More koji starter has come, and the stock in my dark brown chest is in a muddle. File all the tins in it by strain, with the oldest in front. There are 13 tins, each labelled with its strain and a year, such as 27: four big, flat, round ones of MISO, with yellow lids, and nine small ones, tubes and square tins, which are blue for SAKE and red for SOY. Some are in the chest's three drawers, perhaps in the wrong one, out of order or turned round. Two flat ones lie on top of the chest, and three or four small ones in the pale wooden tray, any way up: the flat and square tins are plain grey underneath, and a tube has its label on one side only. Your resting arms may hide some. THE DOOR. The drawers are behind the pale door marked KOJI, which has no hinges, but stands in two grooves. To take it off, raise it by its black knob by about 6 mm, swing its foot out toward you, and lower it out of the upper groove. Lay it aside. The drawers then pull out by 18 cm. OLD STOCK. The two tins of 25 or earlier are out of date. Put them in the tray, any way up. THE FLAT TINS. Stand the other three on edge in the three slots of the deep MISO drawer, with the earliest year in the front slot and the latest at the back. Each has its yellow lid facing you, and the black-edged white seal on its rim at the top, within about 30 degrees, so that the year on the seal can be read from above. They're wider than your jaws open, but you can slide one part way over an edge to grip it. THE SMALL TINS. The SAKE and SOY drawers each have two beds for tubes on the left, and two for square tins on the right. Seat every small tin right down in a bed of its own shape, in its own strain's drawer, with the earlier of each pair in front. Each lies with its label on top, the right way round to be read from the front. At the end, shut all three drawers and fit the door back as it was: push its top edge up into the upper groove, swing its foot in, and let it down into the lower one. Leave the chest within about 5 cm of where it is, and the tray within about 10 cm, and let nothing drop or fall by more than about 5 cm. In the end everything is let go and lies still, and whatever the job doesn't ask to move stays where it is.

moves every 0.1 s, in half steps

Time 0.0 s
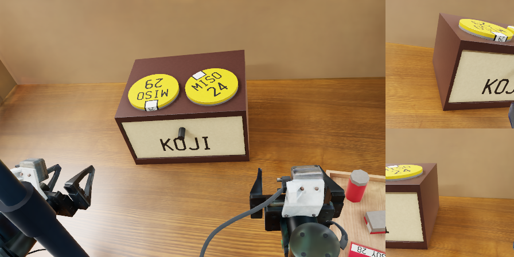C544 R522622341507498600600501493095 L414630362534508594592479468095

R508490488492506502500 L523488513495494503460
R517480476483512506500 L547478527489488506460
R523450464485516505500 L553468540484478510468
R520428471500514502500 L514454536495468505486
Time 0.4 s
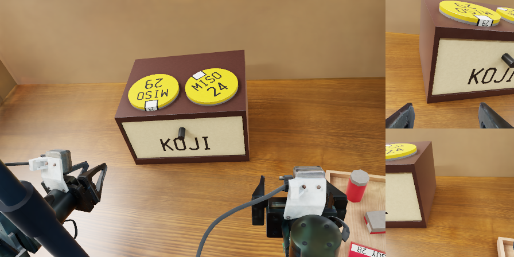C544 R523624338510513599599502490095 L425632365536520591593482467045

R525442472501516504500 L514450538505464503494
R526462468491518506500 L530458535507468505500
R529464463487520507500 L553460538504470509500
R523460473495516503500 L529466529505474505500
